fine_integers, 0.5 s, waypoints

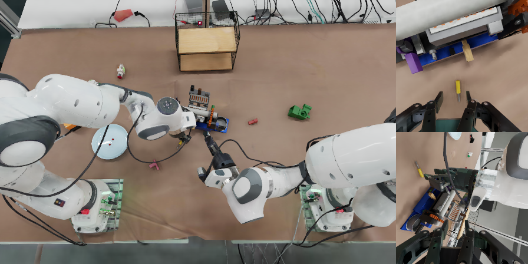R 213 8 234, 88 38 -30, 18 33 93, 35. L 262 142 60, 0 0 -100, -52 -85 0, 47. Camera -57 34 1055, 33 2 -94, -1 -100 -2
21332,798,23395,9242,18436,11517,3504,26219,14219,5958,-30235,8460,-5,4725

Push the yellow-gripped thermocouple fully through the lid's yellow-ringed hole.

20023,1802,22862,9338,18060,12124,3457,26456,13394,5427,-30277,8398,94,4721
